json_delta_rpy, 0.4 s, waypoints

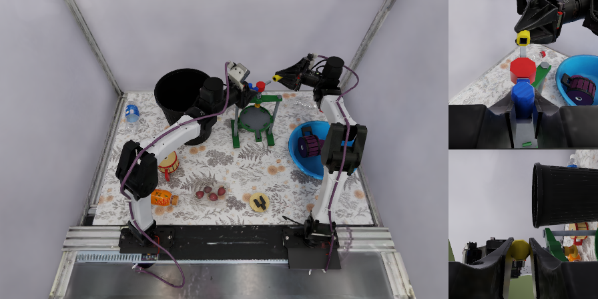R 532 -189 323, 44 90 -1, -1 0 -100, 22. L 446 -87 329, 62 -79 -2, -79 -62 3, 16. Camera -177 8 961, 51 1 -86, 1 -100 -1

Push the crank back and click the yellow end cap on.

{"right": {"position": {"x": -4.5, "y": 10.3, "z": -1.1}, "rotation": {"roll": 0.5, "pitch": 1.0, "yaw": 2.0}, "grip": 0.00}, "left": {"position": {"x": 2.9, "y": -0.9, "z": -1.9}, "rotation": {"roll": 0.1, "pitch": -0.6, "yaw": -0.1}, "grip": 0.00}}
